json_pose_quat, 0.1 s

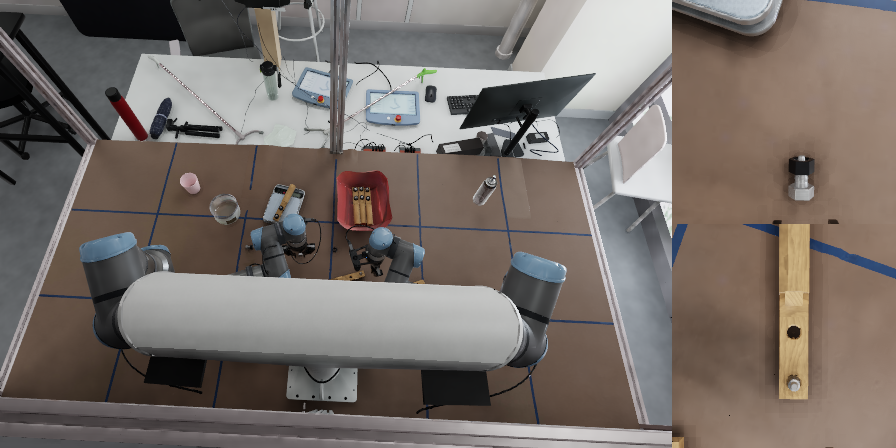R 370 -176 75, 0 0 -100, 94 33 0, 41. L 416 127 54, 0 0 -100, 12 -99 0, 34. Camera -155 -25 1609, 42 0 -91, 4 -100 2
{"right": {"position": [0.370, -0.176, 0.075], "rotation": [0.000, -0.578, -0.816, 0.001], "gripper": 0.041}, "left": {"position": [0.416, 0.127, 0.054], "rotation": [0.001, 0.998, 0.058, 0.001], "gripper": 0.034}}

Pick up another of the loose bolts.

{"right": {"gripper": 0.040}, "left": {"position": [0.426, 0.127, 0.019], "rotation": [0.001, 0.998, 0.059, 0.001]}}
